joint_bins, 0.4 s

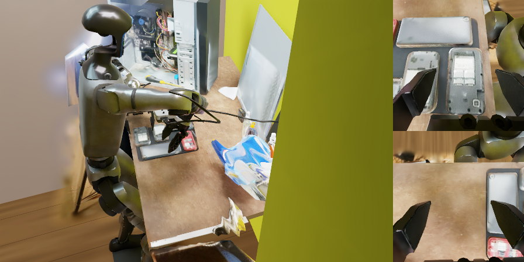R joints -101 -55 113 0 27 -46 80, 149 -131 109, -58 -10 -81, 3 99 -15, 80. L joints -9 79 -44 -44 -18 17 -30, 98 58 39, -7 -71 -70, -99 11 -1, 81. Camera -72 -1047 917, 26 73 -63, 94 -34 -1

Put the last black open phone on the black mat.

128 128 128 128 128 128 128 254 126 149 146 103 102 139 133 255
